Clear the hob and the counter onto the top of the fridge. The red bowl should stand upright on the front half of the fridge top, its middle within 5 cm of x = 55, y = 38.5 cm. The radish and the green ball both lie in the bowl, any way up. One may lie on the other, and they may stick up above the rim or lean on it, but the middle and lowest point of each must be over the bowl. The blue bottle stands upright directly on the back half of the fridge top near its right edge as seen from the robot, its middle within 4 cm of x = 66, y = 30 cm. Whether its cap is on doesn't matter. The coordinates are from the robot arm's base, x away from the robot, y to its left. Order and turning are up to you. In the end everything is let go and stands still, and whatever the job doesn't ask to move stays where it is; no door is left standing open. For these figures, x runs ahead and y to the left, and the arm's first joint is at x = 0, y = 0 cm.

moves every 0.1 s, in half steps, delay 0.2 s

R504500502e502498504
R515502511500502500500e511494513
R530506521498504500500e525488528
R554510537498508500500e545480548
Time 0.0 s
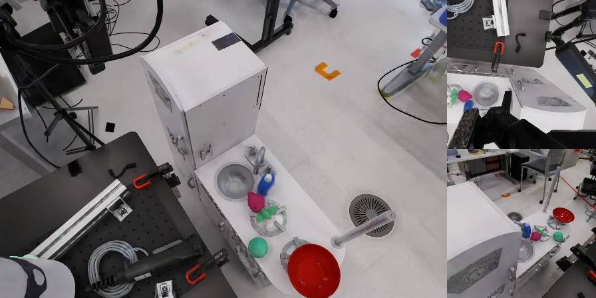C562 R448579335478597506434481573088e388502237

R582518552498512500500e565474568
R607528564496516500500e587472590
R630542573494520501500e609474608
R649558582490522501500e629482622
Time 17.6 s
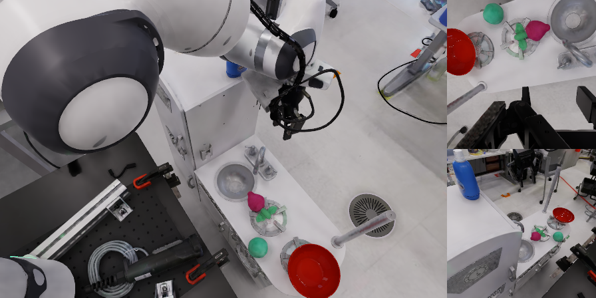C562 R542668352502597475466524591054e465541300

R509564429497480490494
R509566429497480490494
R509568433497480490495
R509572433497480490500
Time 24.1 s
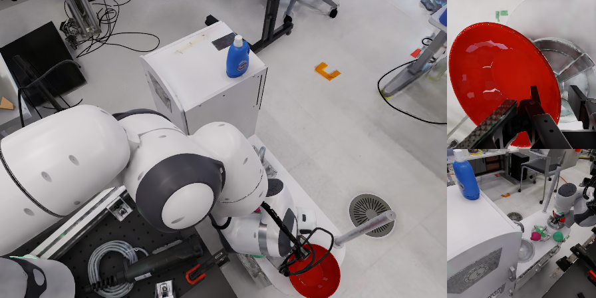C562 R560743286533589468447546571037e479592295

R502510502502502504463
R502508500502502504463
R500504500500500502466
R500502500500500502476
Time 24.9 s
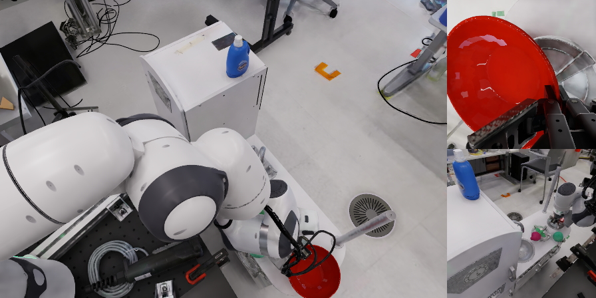C562 R561744286532590469447544573006e480593293

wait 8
R501476508
R503452514
R493414533
R480378546
R452358561
R425352570
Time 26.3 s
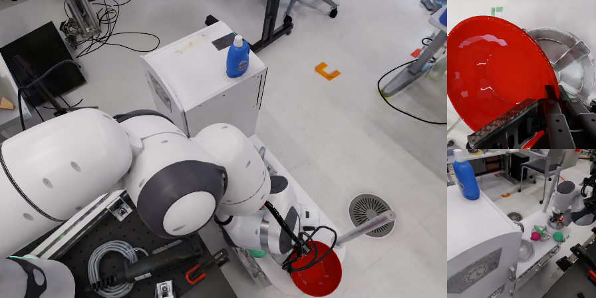C562 R562741290533590470447544573006e479590295

R428384543496504504494
R418388540496506502494
R415386539496506502494
R410376547496508500494
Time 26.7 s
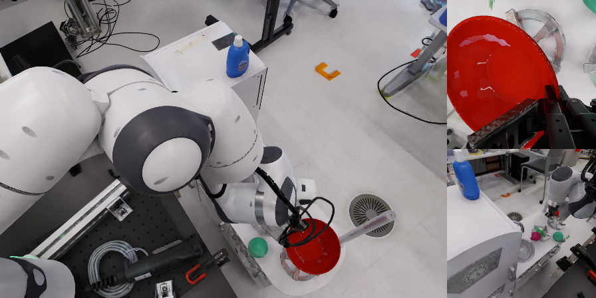C562 R555724304533590471445543571006e473573304

R409362555496506500494
R406356562498506500494
R406354562498508500494
R404356562498508500494
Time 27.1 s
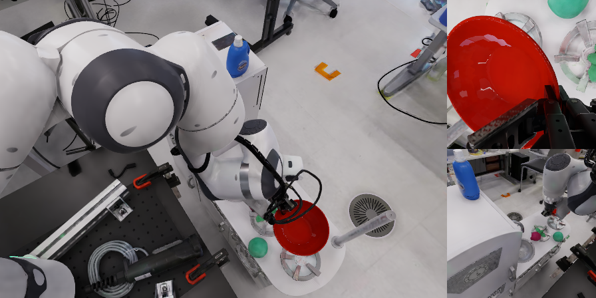C562 R546712315533590470444544570006e467561309

R404358562500508500494
R404360564500508500494
R406362562500508500494
R408366563500508500494
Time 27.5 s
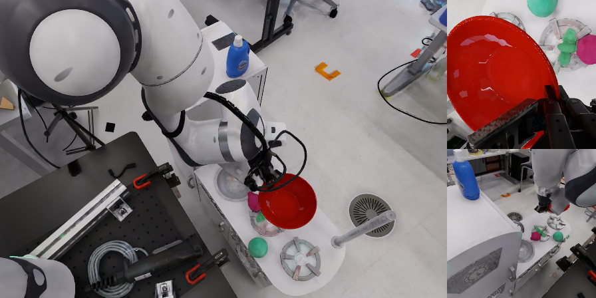C562 R535695329533589469444545570006e456545312

R410368565502508500494
R412372567502508500494
R414374569502506498494
R417378573502506498494
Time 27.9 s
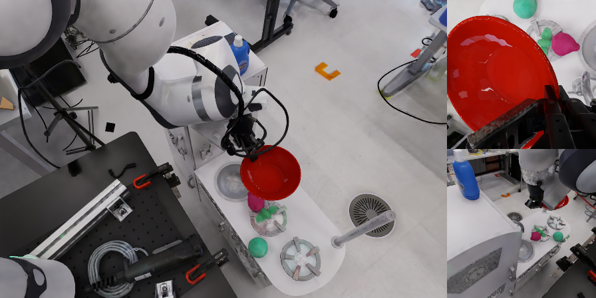C562 R522678343532589469444544570006e446532310

R419382574502506498494
R425394574502508498494
R437402573502508496495
R450416567502508496494
